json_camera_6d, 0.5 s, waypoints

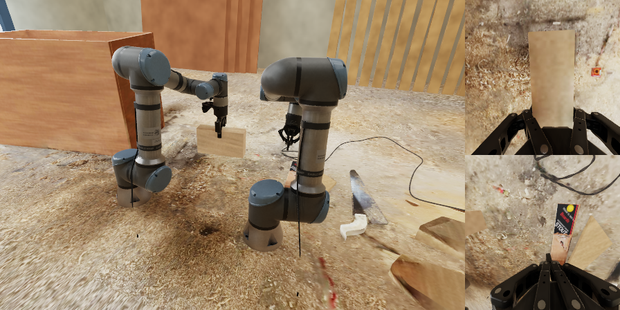R 275 -36 1382, -15 95 27, 96 20 -19, 0. L -61 -112 1515, 0 87 48, 24 -47 85, 68. Camera 791, 0 -87 -48
{"right": {"position": [0.275, -0.036, 1.382], "rotation": [0.231, -0.227, 0.946, 0.961, 0.204, -0.186], "gripper": 0.000}, "left": {"position": [-0.061, -0.112, 1.515], "rotation": [-0.970, -0.117, 0.213, 0.242, -0.470, 0.849], "gripper": 0.068}}

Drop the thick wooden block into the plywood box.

{"right": {"position": [0.309, -0.019, 1.327], "rotation": [0.338, -0.238, 0.911, 0.931, 0.226, -0.287], "gripper": 0.041}, "left": {"position": [-0.089, -0.176, 1.486], "rotation": [-0.980, -0.109, 0.167, 0.200, -0.536, 0.820], "gripper": 0.028}}
